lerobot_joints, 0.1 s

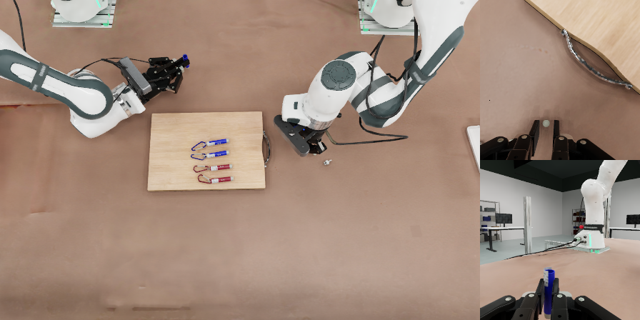R joints -38 65 53 -129 32 121 -144, 256 -146 88, -63 77 0, 77 63 -1, 13. L joints 5 34 -36 -123 35 151 -6, 487 200 22, 6 -9 -99, -79 -61 1, 20. Camera 872 23 1030, -32 0 -95, -1 100 0
{"right_j1.pos": -37.8, "right_j2.pos": 65.2, "right_j3.pos": 52.7, "right_j4.pos": -129.3, "right_j5.pos": 31.8, "right_j6.pos": 121.4, "right_j7.pos": -143.8, "right_grip.pos": 14, "left_j1.pos": 4.6, "left_j2.pos": 33.8, "left_j3.pos": -35.8, "left_j4.pos": -122.6, "left_j5.pos": 35.2, "left_j6.pos": 150.6, "left_j7.pos": -6.1, "left_grip.pos": 23}

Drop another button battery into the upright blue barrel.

{"right_j1.pos": -37.8, "right_j2.pos": 65.2, "right_j3.pos": 52.7, "right_j4.pos": -129.3, "right_j5.pos": 31.8, "right_j6.pos": 121.4, "right_j7.pos": -143.8, "right_grip.pos": 0, "left_j1.pos": 3.4, "left_j2.pos": 33.7, "left_j3.pos": -34.4, "left_j4.pos": -123.0, "left_j5.pos": 36.1, "left_j6.pos": 151.3, "left_j7.pos": -8.6, "left_grip.pos": 22}
